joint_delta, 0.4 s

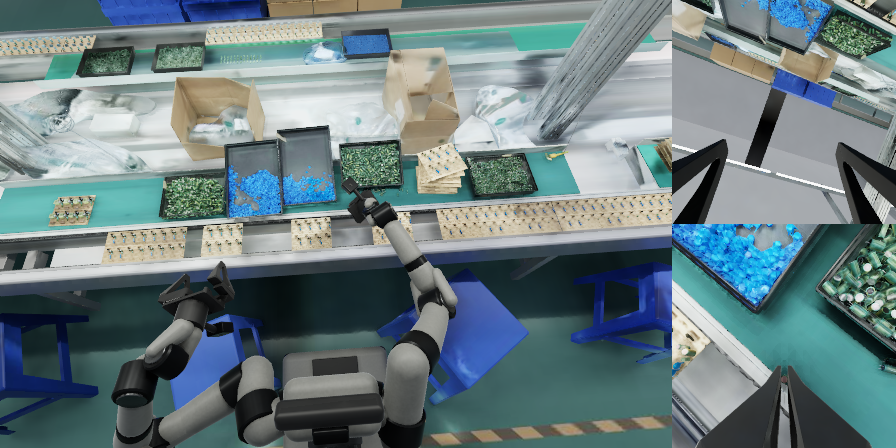R joints -37 26 -25 -94 21 63 -29, 608 -103 18, 47 41 -78, 66 -75 1, 5. L joints 33 75 126 -134 22 -47 -84, 279 256 376, 92 1 -39, -14 94 -32, 90. Camera 38 -25 1090, 43 -2 -90, -7 -100 -2

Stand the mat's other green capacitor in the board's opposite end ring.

R478506506489511525489497 L500500500500500500500499
